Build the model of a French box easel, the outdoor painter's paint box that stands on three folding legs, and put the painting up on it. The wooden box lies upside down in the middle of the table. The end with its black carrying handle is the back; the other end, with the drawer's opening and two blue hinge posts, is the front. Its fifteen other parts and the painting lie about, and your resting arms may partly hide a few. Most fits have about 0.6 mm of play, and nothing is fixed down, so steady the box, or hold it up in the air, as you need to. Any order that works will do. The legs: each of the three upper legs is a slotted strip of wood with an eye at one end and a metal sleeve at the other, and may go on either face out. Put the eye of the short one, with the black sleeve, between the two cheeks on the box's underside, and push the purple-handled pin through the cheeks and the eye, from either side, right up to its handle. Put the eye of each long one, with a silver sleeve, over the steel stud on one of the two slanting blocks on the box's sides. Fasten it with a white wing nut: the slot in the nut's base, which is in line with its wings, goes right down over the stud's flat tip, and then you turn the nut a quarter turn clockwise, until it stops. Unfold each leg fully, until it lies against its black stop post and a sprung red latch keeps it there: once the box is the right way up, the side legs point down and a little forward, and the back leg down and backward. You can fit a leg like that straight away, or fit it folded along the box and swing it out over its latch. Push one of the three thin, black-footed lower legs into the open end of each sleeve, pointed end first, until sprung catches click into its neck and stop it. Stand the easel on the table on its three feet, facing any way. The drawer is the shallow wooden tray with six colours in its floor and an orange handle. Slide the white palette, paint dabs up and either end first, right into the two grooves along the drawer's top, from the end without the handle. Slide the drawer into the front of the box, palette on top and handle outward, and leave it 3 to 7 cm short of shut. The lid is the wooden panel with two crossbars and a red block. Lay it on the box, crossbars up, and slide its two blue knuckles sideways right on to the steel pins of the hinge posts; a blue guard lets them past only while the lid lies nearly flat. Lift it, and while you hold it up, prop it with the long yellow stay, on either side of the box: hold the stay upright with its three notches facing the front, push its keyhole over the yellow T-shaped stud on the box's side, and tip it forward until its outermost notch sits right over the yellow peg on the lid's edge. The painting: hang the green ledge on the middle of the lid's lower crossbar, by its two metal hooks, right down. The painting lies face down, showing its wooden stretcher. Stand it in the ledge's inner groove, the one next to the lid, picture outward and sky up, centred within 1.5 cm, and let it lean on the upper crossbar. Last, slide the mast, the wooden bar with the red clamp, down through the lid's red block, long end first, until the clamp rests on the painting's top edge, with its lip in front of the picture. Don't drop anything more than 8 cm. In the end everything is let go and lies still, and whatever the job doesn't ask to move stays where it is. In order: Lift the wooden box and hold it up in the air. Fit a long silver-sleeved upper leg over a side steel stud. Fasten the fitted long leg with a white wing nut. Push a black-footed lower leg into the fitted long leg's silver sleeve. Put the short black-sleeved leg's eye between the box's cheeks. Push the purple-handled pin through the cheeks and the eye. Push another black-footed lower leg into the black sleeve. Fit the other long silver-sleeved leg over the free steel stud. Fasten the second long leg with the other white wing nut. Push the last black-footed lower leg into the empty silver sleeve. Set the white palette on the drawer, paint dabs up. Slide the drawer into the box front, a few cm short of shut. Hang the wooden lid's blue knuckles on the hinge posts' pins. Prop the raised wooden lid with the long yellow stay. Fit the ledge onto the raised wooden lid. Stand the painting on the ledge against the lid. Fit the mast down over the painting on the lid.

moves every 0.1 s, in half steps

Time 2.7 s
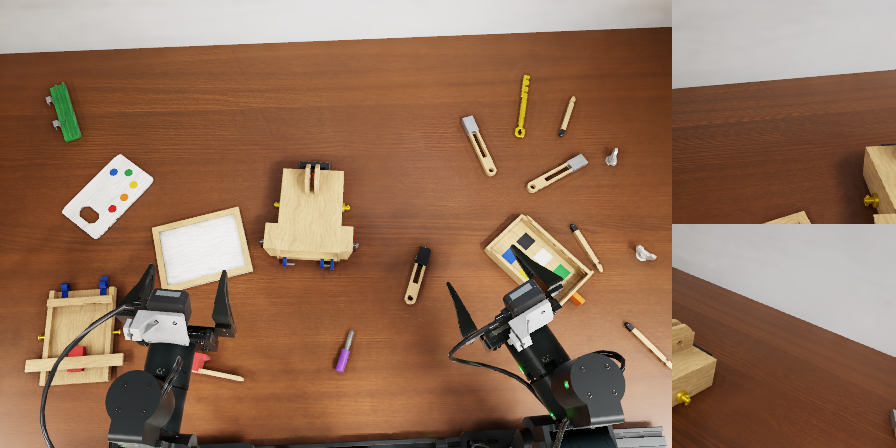C568 R547674302453502588586479546095 L451678300507509599600503493095

R502486498484500501460
R502472496468500502460
R496442498460500507474
R492418503463502513492
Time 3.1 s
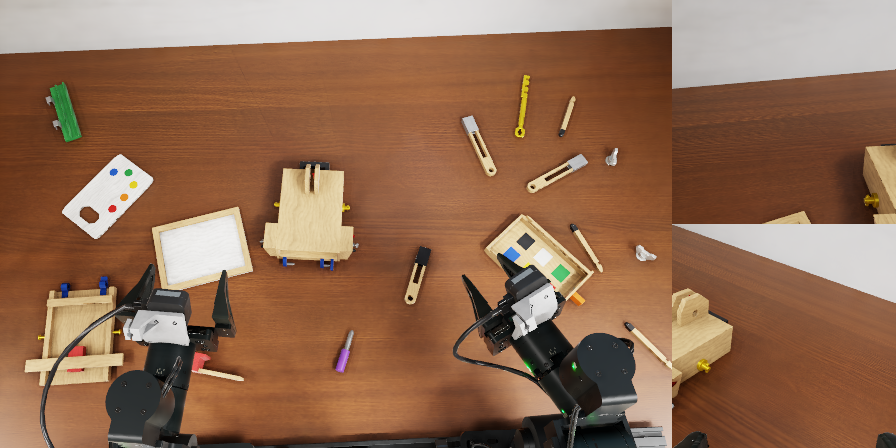C568 R547672302453520586586489549051 L451678300507509599600503493095

R489420515461504515500
R486424523459506517500
R483430535459510515500
R481430542459514515500
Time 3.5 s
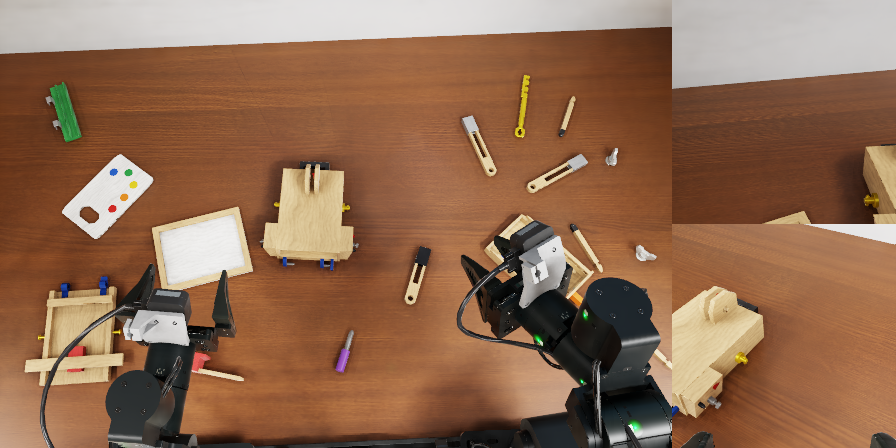C568 R544663305452539579587507549049 L451678300507509599600503493095

R476434552459516513500
R474436558461520511500
R467448567461520509500
R461456571462522507500
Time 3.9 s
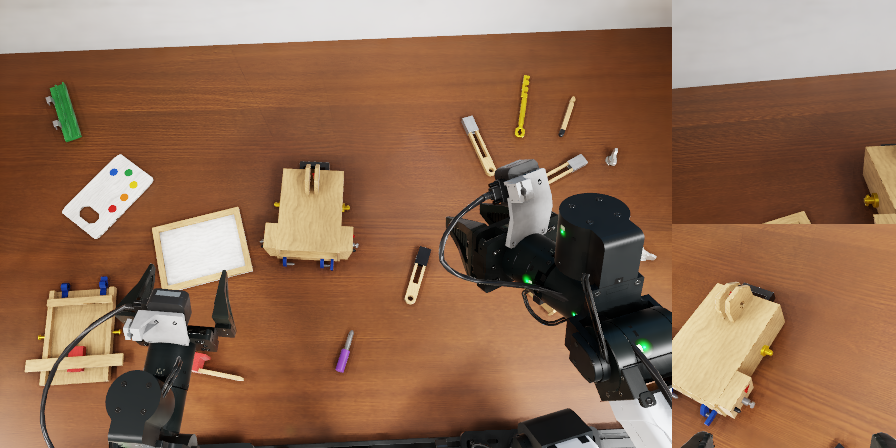C568 R538656314455557568589522540049 L451678300507509599600503493095

R470466556474520504500
R466478555478520502500
R460480555478520500500
R457482561478518498500
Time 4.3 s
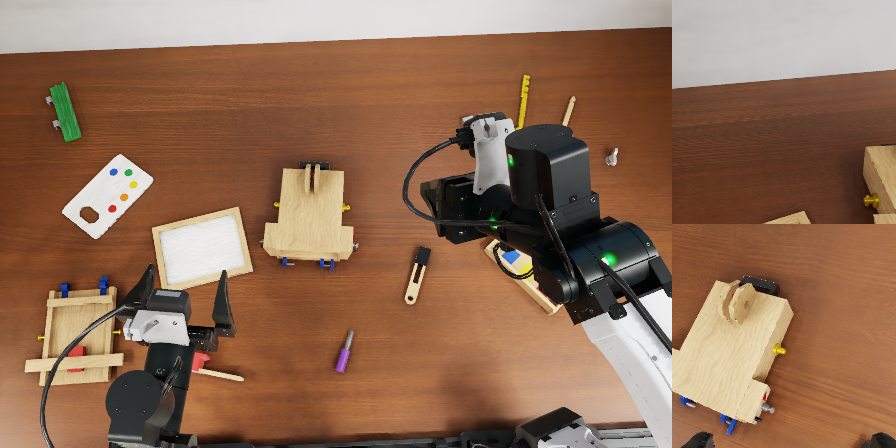C568 R531655323460569560591527530049 L451678300507509599600503493095

R452496560478520496500
R448500558480520496500
R440504561479520494500
R461500545488518495500
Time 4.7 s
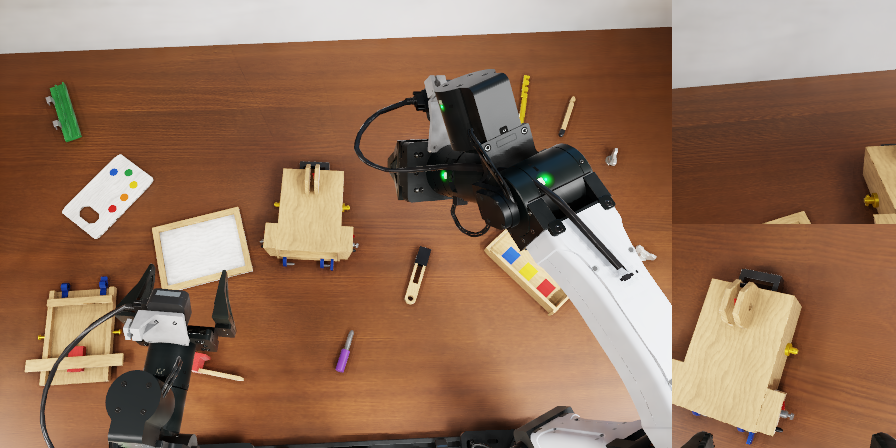C568 R522658332467579551594527520049 L451678300507509599600503493095

R459508541490516495500
R455512538489516493500
R437522547487516491500
R457520535489514491500
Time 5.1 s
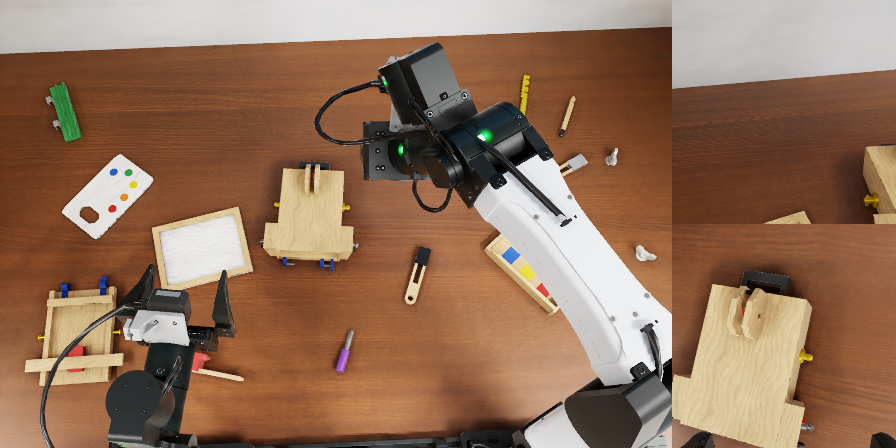C568 R513662337473585545596524513049 L451678300507509599600503493095

R456526531491516491500
R452524530493516488500
R436534533493516486500
R456532525493514488500
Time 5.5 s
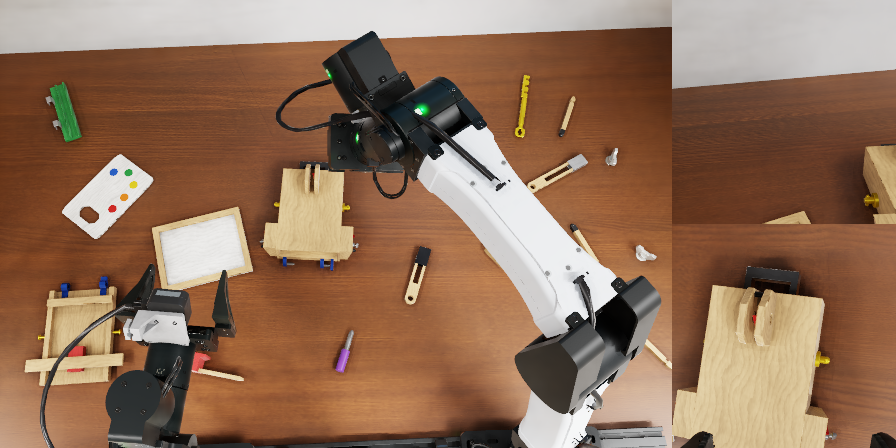C568 R505668341480590539598519507049 L451678300507509599600503493095

R460538523495514488500
R457538521497514488500
R447544520497512486500
R457542513495512486500
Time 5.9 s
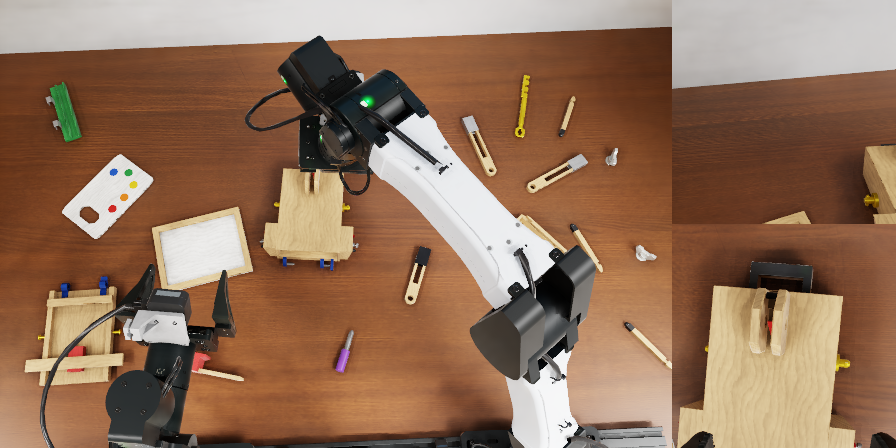C568 R498675343488593535599512502049 L451678300507509599600503493095

R469538512497512486500
R477528512499510488500
R479526510501508490500
R481526507501506490500
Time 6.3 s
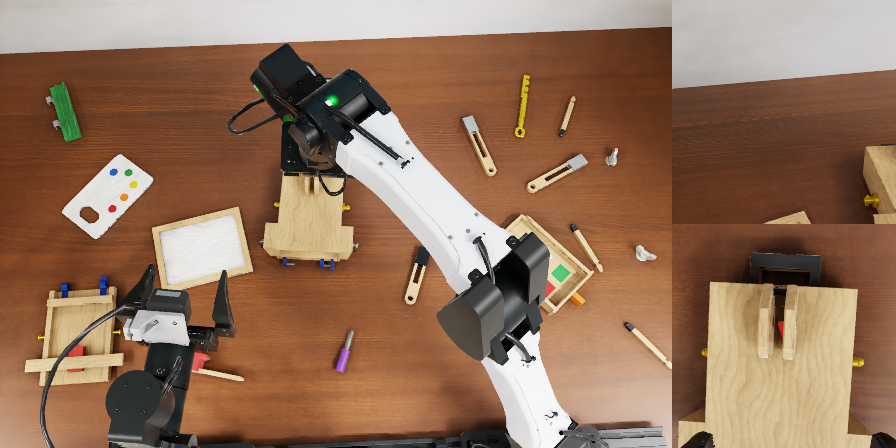C568 R494681344494595532600507498049 L451678300507509599600503493095

R484524505499506490500
R486520505501506492500
R486518507501506492500
R488516505501504492500
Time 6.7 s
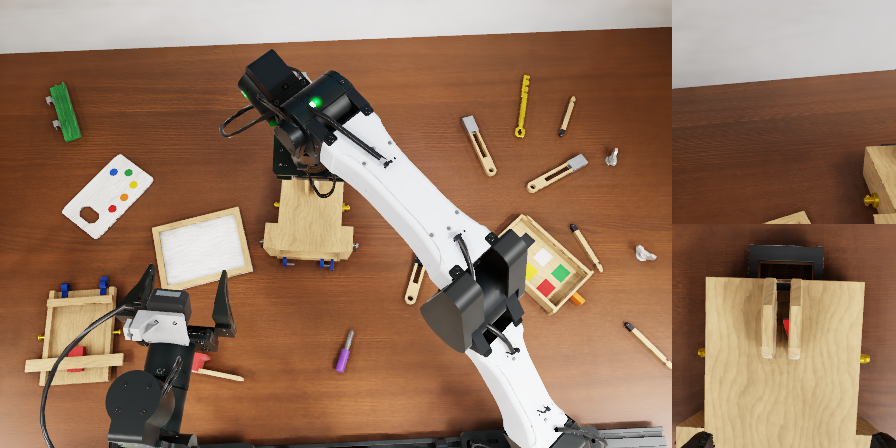C568 R492684344497595530600504496049 L451678300507509599600503493095

R486518507501504492500
R488518505501504492500
R490514505504504494500
R494510504504502496500
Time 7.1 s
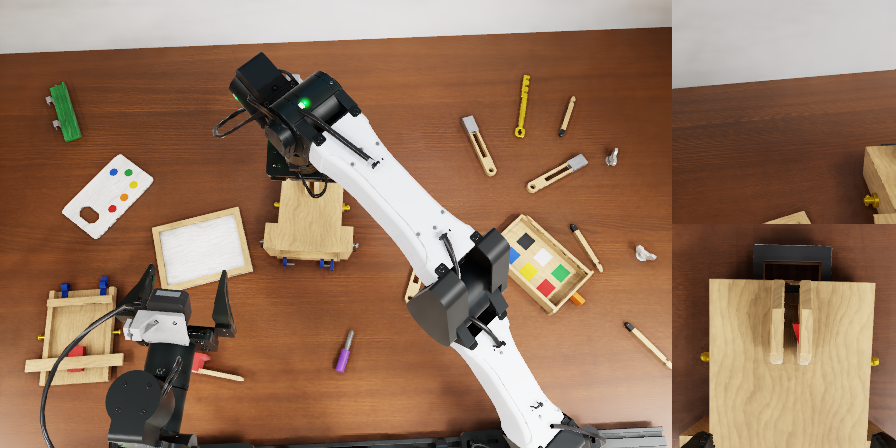C568 R490686344499596529600502496049 L451678300507509599600503493095

R498506502
R500506502
R500506502
R500506502
R500506500
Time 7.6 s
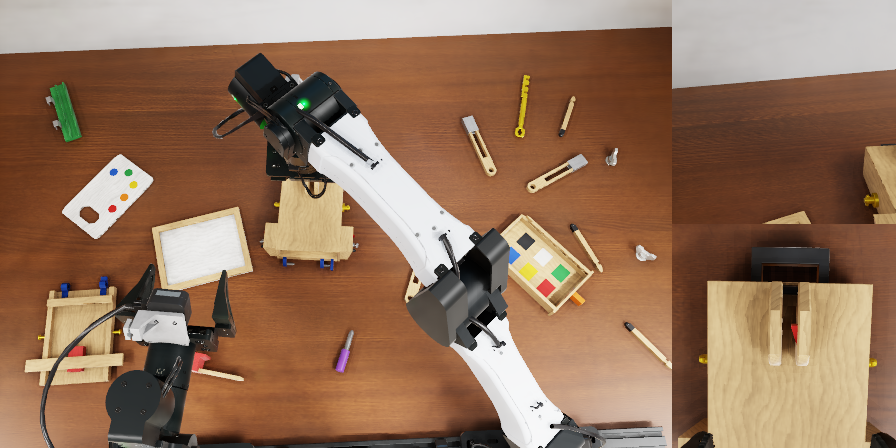C568 R490685344500595530600501495049 L451678300507509599600503493095

R500506500
R500506500
R500506500
R500506500
